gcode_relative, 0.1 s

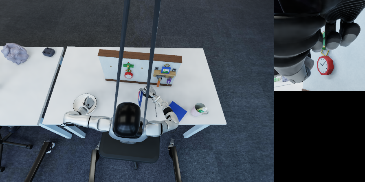R 321 -50 119, 5 87 -50, 44 43 79, 16, tips -41 78 127, -38 108 127, -32 75 77, -47 78 73, -57 81 60. L 217 350 28, 20 37 -91, 88 -48 0, 12, tips 15 83 128, 12 109 127, 14 81 76, 29 84 75, 42 84 66. Camera -196 -47 1057, 48 3 -88, 9 -100 2

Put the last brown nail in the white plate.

T1 G91 G1 X0.7 Y1.8 Z2.2 A0.0 B0.0 C0.0 S0.0
T2 G91 G1 X0.0 Y0.0 Z0.0 A0.0 B0.0 C0.0 S0.0
